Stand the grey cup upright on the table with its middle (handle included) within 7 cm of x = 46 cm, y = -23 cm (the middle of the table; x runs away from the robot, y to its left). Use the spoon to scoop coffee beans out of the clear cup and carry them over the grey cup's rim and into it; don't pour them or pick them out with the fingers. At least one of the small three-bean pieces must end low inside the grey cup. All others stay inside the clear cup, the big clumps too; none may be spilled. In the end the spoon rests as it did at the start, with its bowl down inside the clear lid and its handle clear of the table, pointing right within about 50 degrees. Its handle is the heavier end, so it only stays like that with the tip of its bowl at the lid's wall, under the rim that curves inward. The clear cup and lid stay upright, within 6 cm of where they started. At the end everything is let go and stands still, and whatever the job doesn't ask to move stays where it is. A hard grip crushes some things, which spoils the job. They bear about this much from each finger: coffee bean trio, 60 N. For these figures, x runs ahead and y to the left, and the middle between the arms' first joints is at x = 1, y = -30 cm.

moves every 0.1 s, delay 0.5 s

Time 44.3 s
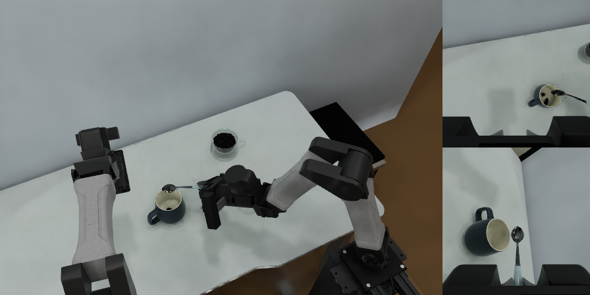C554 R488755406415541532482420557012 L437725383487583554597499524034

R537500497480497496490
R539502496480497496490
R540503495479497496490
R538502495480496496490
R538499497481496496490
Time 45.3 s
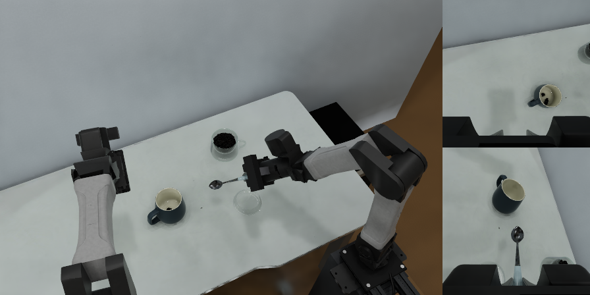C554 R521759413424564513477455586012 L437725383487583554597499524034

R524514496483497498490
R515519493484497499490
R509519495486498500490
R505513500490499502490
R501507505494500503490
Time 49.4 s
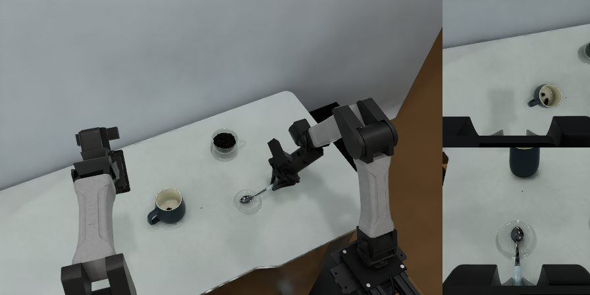C554 R542782418428566480476503597012 L437725383487583554597499524034

R492507489497499502490
R495508488497500501490
R497508487496499500490
R499508486496499500490
R500507488496499500490
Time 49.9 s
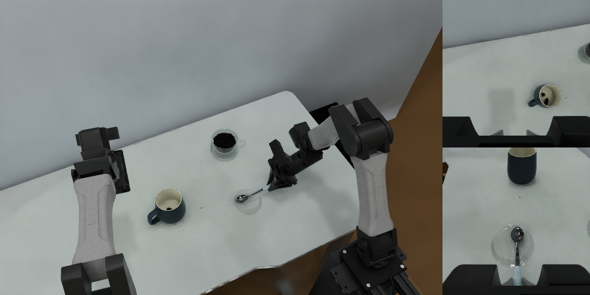C554 R540784419422560480476501597012 L437725383487583554597499524034

R500507488496499500490
R500507488496499499490
R501507488497499499490
R501505491
R501502496
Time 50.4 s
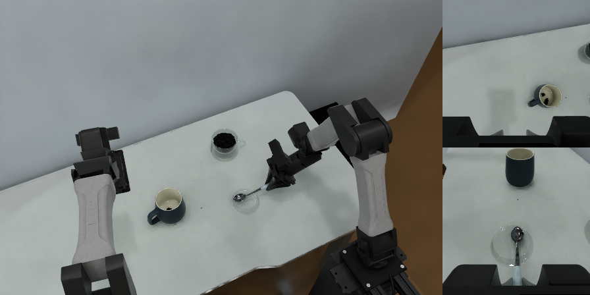C554 R538784420421559481477500597012 L437725383487583554597499524034

hold
hold
hold
hold
hold
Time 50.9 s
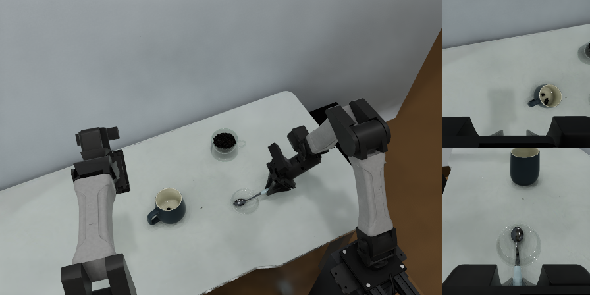C554 R538786416422558478476504597012 L437725383487583554597499524034

hold
hold
hold
hold
hold
R499499501500500500520
R499499501500500500520
R499499501500500500519
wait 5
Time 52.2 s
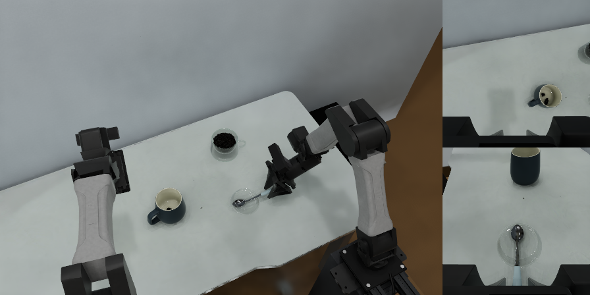C554 R538786416422558478476504597032 L437725383487583554597499524034

R501489500
R501478499
R503464500
R504452503
R512443506
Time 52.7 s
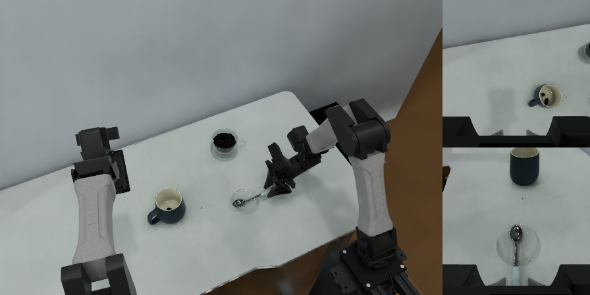C554 R538786417422558478476503597032 L437725383487583554597499524034

R521440505
R527448502
R527456498
R518474491498498499500
R510486489498497499500
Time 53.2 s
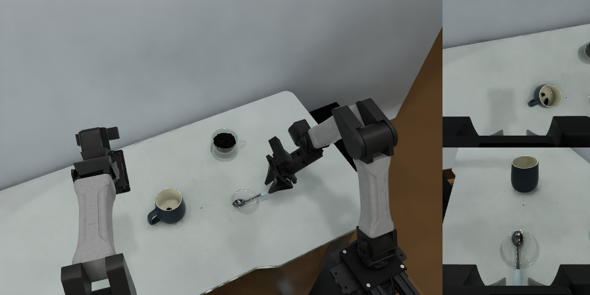C554 R538776417422558478476504597032 L437725383487583554597499524034

R505493490
R503495495
R502494498
R502494500
R501495501
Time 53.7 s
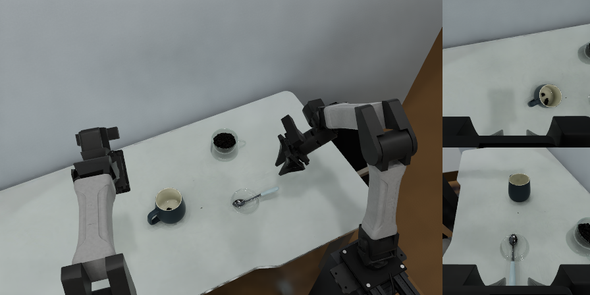C554 R545760421421558480477503597032 L437725383487583554597499524034

R501496501
R501498501
hold
hold
hold
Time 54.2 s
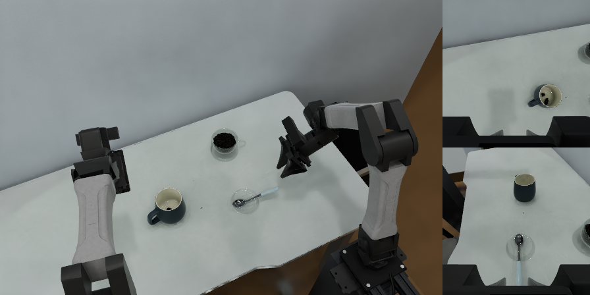C554 R546759418422558477475505597032 L437725383487583554597499524034

hold
hold
hold
hold
hold
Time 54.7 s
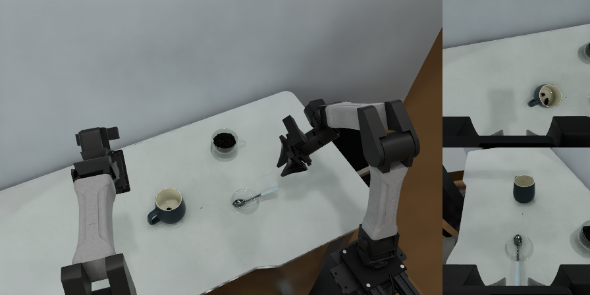C554 R546758419422558478475503597032 L437725383487583554597499524034

hold
hold
hold
hold
hold
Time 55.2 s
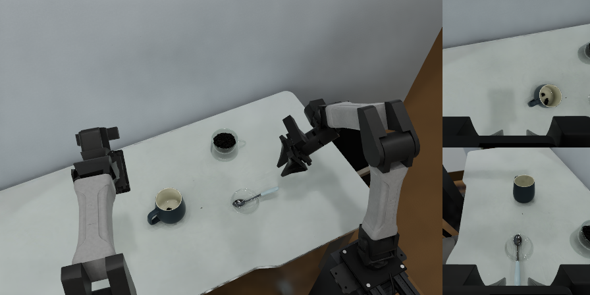C554 R546758419422558478475503597032 L437725383487583554597499524034

hold
hold
hold
hold
hold
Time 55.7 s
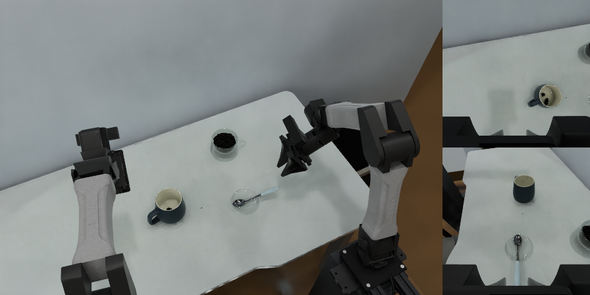C554 R546758419422558478475503597032 L437725383487583554597499524034

done
